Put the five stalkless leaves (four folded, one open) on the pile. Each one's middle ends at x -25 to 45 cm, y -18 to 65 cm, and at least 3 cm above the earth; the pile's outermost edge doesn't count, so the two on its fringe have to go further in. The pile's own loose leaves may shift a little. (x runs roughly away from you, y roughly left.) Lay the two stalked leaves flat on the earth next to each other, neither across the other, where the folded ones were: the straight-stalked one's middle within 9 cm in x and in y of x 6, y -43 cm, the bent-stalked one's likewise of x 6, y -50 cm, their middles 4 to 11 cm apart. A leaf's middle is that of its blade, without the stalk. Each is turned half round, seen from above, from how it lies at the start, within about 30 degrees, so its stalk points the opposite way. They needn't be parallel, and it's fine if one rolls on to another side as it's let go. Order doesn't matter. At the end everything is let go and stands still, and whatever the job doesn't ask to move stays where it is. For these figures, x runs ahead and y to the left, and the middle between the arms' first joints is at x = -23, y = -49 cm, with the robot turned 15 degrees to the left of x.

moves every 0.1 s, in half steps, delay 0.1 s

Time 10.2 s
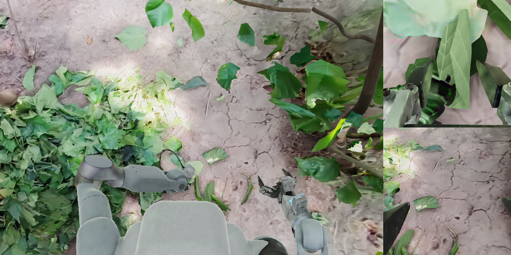C569 R582794318479558579597500526102e590740169 L495890322507599514569505427049e418760306

L498502504502502500460
L496502502500500500462
L496502500500500500468
L496500500500500502468
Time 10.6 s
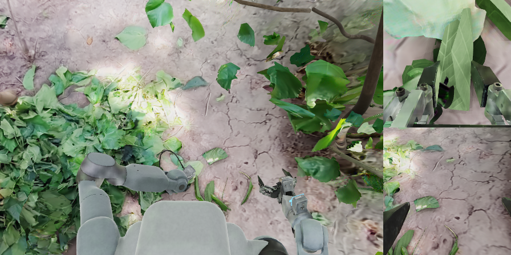C569 R582794318479558579597500526102e590740169 L496891322507599514568505427033e420758308

L496500500500500502468
hold
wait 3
L500474502
L500446502
